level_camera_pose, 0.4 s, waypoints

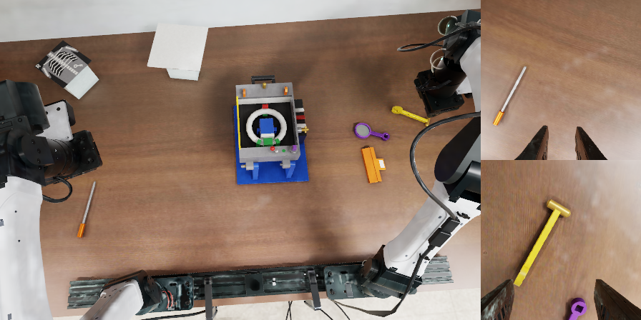R 462 688 370, 24 97 0, 12 -3 -99, 52. L -307 553 188, -13 94 32, 93 0 36, 18. Camera 791, -1 95 31, 100 1 0
R615672342524597500512497401052 L423638297487594532593500536018

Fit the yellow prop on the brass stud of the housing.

R617675344517599500493502400052
